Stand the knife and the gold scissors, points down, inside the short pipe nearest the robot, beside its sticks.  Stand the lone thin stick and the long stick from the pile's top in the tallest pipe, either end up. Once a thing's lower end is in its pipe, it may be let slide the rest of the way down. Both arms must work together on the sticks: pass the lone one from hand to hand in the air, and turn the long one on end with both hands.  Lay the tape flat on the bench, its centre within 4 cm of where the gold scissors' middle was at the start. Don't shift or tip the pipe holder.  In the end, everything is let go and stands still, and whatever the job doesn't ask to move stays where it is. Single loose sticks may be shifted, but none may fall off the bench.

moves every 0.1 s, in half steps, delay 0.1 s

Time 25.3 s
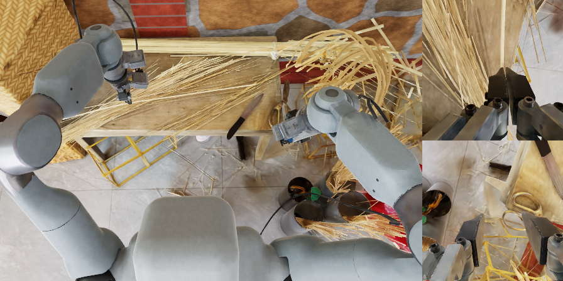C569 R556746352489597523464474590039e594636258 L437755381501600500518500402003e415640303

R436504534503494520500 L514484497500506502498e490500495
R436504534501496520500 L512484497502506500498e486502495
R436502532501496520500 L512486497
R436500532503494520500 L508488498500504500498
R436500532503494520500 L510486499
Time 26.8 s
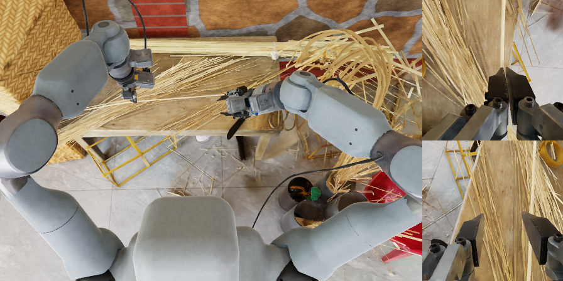C569 R504746376434571525479450584039e598649291 L442750380500600500511500401003e414639302

R443490520499500520500
R447490519499500520500
R451492517501500518500
R457496517501500514500
R459500513501498512500
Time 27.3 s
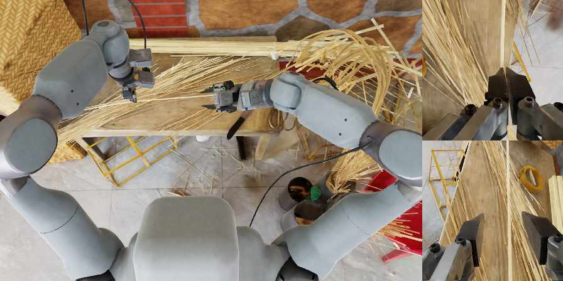C569 R492744380424560526488448584039e597654299 L442750380500600500511500401003e414639302

R463504512501498510500
R469508510
R469508510500500504500
R473508510
R476512507
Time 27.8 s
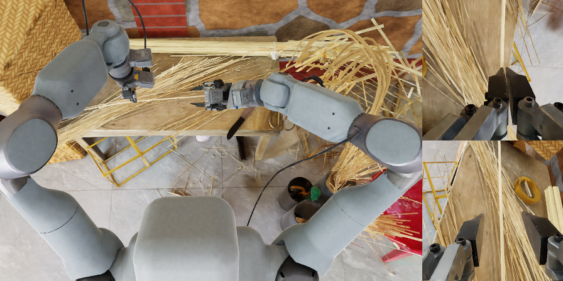C569 R484746383420555526491447584039e594656305 L442750380500600500511500401003e414639302

R478510507
R480508505
R482508505
R484508507
R486508507
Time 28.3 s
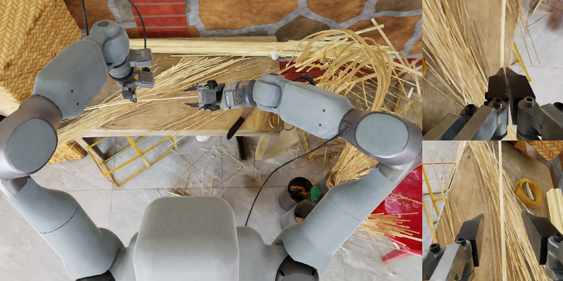C569 R479749384420554525491447584039e590657309 L442750380500600500511500401003e414639302

R486506505
R486506505
R488504505
R490504505
R490504505
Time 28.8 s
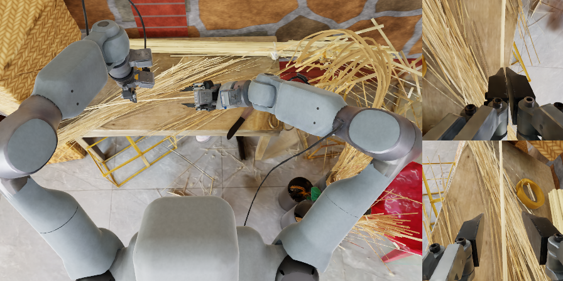C569 R476751385420554525491447584039e588658312 L442750380500600500511500401003e414639302

R492502502
R496500502
hold
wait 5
R500500500500500500461
R500500500500500500461
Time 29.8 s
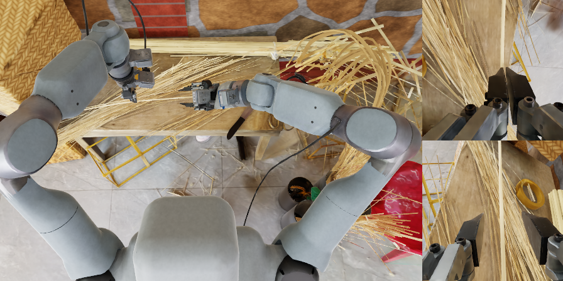C569 R475751385420554526491447584034e587658313 L442750380500600500511500401003e414639302

R500500500500500500473
R500500500500500500492
hold
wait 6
R519488481499500492498 L519498481501500492498
R538474462501500482498 L538496462503500482498
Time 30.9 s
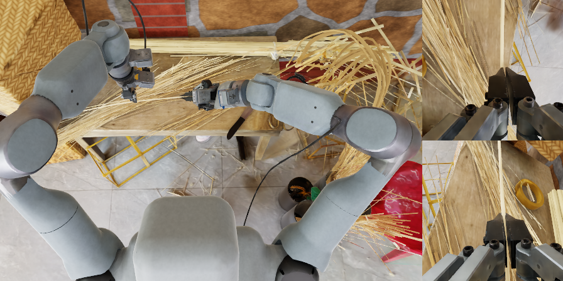C569 R476751385421555526490447584004e587657311 L442750379501600500511500401003e413639301

R545466453503500478498 L547494455503502478498
R547466455503500478498 L549494455503502478498
R549468457503500478498 L552496459503500478498
R550468459503500478498 L554496461503500478498
R552468461502500476498 L558496462502500476498
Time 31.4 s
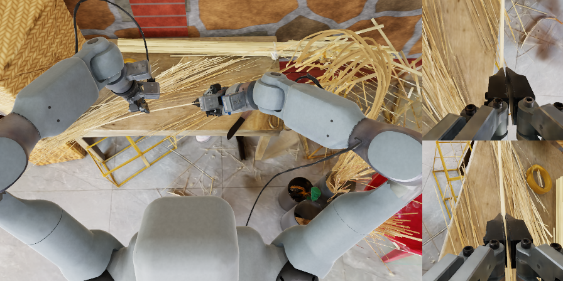C569 R489742374434570527479448583004e590645294 L456748368522597503511500401003e401640293

R554466463502500476498 L560496464502500476498
R554466465502500476498 L564496466502502476498e473508482
R556466466504500476498 L566496468504502476498e473510486
R554466471504498476498 L566496472504500476498
R554468471502498474498 L566496472502500474498
